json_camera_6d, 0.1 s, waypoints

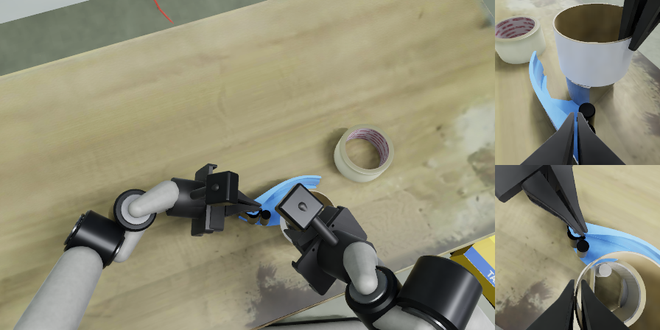R 66 98 622, -50 -13 86, 65 -71 27, 6. L 10 66 677, 90 15 40, -3 96 -28, 3. Camera 726, 4 -32 -95
{"right": {"position": [0.066, 0.098, 0.622], "rotation": [-0.568, -0.695, -0.441, 0.654, -0.706, 0.270], "gripper": 0.006}, "left": {"position": [0.010, 0.066, 0.677], "rotation": [0.430, -0.241, -0.870, -0.034, 0.959, -0.282], "gripper": 0.003}}

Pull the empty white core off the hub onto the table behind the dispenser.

{"right": {"position": [0.066, 0.098, 0.623], "rotation": [-0.575, -0.692, -0.437, 0.651, -0.710, 0.267], "gripper": 0.000}, "left": {"position": [0.006, 0.076, 0.684], "rotation": [0.450, -0.258, -0.855, -0.034, 0.952, -0.305], "gripper": 0.003}}
